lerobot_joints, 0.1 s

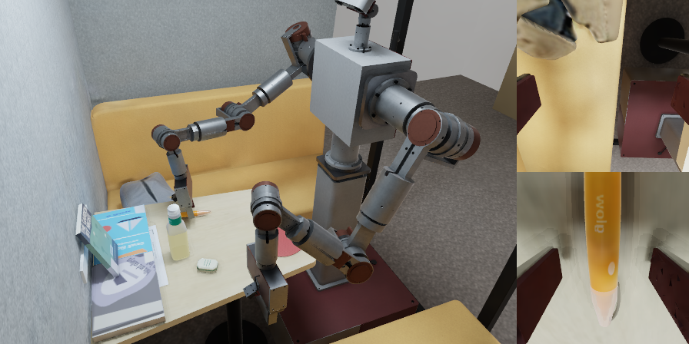R joints 154 -104 -95 -29 3 100 27, 563 -114 28, -12 5 -99, -20 -98 -3, 56. L joints -116 -87 103 -108 -11 132 -20, 473 435 117, 1 1 -100, 4 -100 -1, 84. Camera 698 1011 958, -28 -78 -56, -94 34 0
{"right_j1.pos": 154.4, "right_j2.pos": -103.6, "right_j3.pos": -94.7, "right_j4.pos": -29.2, "right_j5.pos": 3.4, "right_j6.pos": 100.5, "right_j7.pos": 26.6, "right_grip.pos": 66, "left_j1.pos": -115.6, "left_j2.pos": -86.8, "left_j3.pos": 103.1, "left_j4.pos": -108.2, "left_j5.pos": -10.9, "left_j6.pos": 131.7, "left_j7.pos": -19.9, "left_grip.pos": 100}

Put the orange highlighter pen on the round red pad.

{"right_j1.pos": 153.9, "right_j2.pos": -103.6, "right_j3.pos": -94.9, "right_j4.pos": -28.3, "right_j5.pos": 3.4, "right_j6.pos": 99.0, "right_j7.pos": 26.6, "right_grip.pos": 46, "left_j1.pos": -115.6, "left_j2.pos": -86.8, "left_j3.pos": 103.1, "left_j4.pos": -108.2, "left_j5.pos": -10.9, "left_j6.pos": 131.7, "left_j7.pos": -19.9, "left_grip.pos": 100}
